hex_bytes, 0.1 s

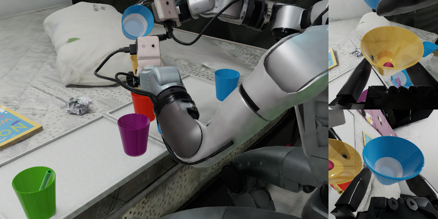R -67 235 843, -94 32 6, -27 -87 41, 63. L -43 339 796, -15 32 94, 99 1 16, 63. Camera 513, 0 48 88, 100 0 0

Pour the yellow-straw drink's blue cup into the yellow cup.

8017FD7FD8057F699D6437DF7837B38747FB7CF64D
